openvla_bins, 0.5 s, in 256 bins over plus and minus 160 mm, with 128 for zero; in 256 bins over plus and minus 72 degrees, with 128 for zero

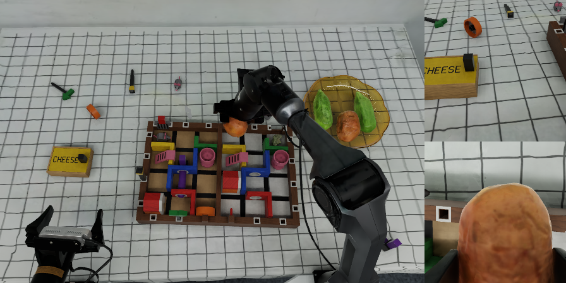R 62 -58 853, -16 26 95, 99 3 16, 58. L -303 160 728, 4 -69 72, 100 9 4, 102. Camera 866, 2 -42 -91

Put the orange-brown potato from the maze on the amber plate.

212 75 147 135 137 136 43 128 128 128 128 128 128 255
